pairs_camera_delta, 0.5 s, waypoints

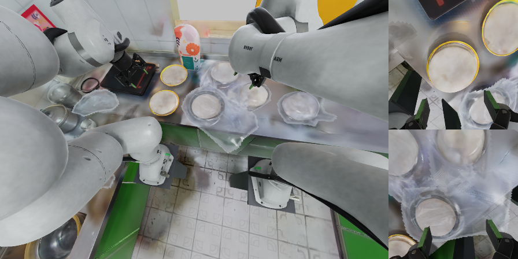R 218 -217 560, 8 22 97, 65 73 -21, 88. L -275 -254 648, 20 24 95, 60 -79 8, 88. Camera 924, -9 -38 -92

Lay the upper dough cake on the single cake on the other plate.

R: position x=-158 y=+4 z=+99 rotation rx=-6.9 ry=-1.0 rz=+24.7 | L: position x=-25 y=+48 z=+118 rotation rx=-15.1 ry=-1.9 rz=-30.6
